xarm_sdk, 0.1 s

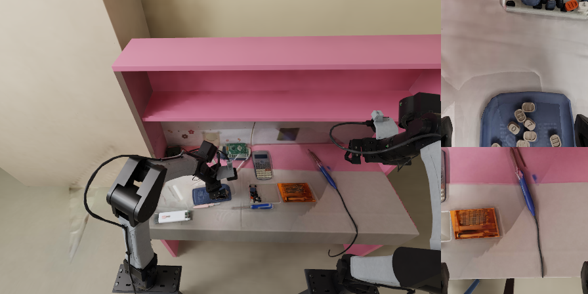R 279 -355 306, 46 1 -89, -2 -100 -2, 98. L 333 68 39, 10 -52 -85, -99 -17 -1, 93. Camera -118 50 801, 66 4 -75, 3 -100 -2
right.set_servo_cartesian([278.6, -355.0, 306.2, -178.9, -27.3, -1.5])
right.set_gripper_position(850)
left.set_servo_cartesian([332.8, 68.0, 38.9, -179.1, -31.7, -80.9])
left.set_gripper_position(806)

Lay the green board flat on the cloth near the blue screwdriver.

right.set_servo_cartesian([278.7, -355.0, 306.3, -178.9, -27.4, -1.5])
left.set_servo_cartesian([322.8, 72.1, 19.0, -181.0, -29.3, -79.9])
left.set_gripper_position(812)
